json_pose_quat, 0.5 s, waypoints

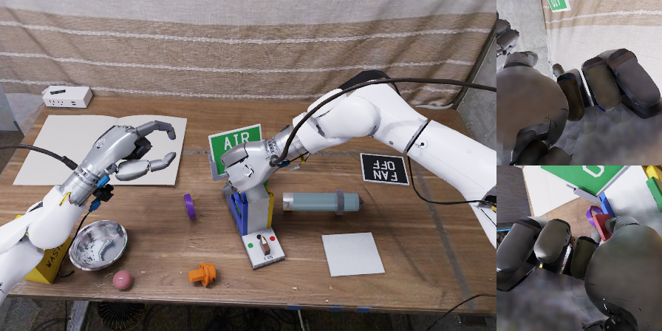R 547 4 184, 48 15 -87, 27 -96 -2, 5, tips -10 -160 228, -6 -168 228, 4 -138 136, 28 -137 128, 36 -151 114. L 552 142 292, 32 -87 -39, 79 1 62, 25, tips -54 150 220, -51 182 221, -24 140 124, -1 144 121, 16 150 113. Camera 27 -1 824, 66 -2 -75, -1 -100 1
{"right": {"position": [0.547, 0.004, 0.184], "rotation": [0.043, -0.958, -0.128, -0.255], "gripper": 0.005, "thumb": [-0.010, -0.160, 0.228], "index": [-0.006, -0.168, 0.228], "middle": [0.004, -0.138, 0.136], "ring": [0.028, -0.137, 0.128], "little": [0.036, -0.151, 0.114]}, "left": {"position": [0.552, 0.142, 0.292], "rotation": [0.537, 0.691, 0.466, -0.132], "gripper": 0.025, "thumb": [-0.054, 0.150, 0.220], "index": [-0.051, 0.182, 0.221], "middle": [-0.024, 0.140, 0.124], "ring": [-0.001, 0.144, 0.121], "little": [0.016, 0.150, 0.113]}}

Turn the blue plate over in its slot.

{"right": {"position": [0.548, 0.005, 0.170], "rotation": [0.042, -0.958, -0.129, -0.253], "gripper": 0.028, "thumb": [-0.011, -0.158, 0.230], "index": [-0.007, -0.169, 0.229]}, "left": {"rotation": [0.537, 0.690, 0.466, -0.132], "gripper": 0.028}}
